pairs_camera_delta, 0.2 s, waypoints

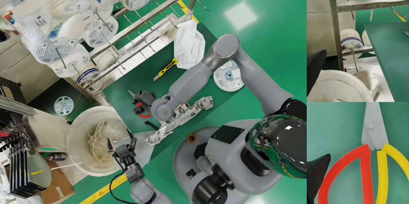R -65 0 1204, -34 -11 93, 67 -72 17, 98. L -172 149 1073, -43 -77 47, 89 -46 6, 98. Camera 1176, 0 -23 -97

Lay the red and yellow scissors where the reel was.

R: position x=+1 y=+3 z=-1 rotation rx=-0.1 ry=+0.0 rz=+0.0 grip=-30
